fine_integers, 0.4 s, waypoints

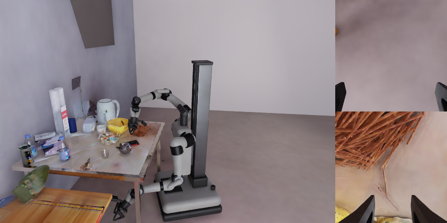R 432 -105 40, 25 3 -97, -10 99 1, 36. L 589 276 -406, 73 14 -67, -2 -98 -22, 89. Base. Camera 487 1582 825, -19 -92 -34, -98 20 0
43176,-10545,4044,-1485,28813,298,3562,58901,27555,-40615,-26969,1536,-11750,8892,0,0,0

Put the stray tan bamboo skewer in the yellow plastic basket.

43426,-10521,843,-1196,28841,222,3644,58901,27556,-40615,-26969,1536,-11750,8878,0,0,0
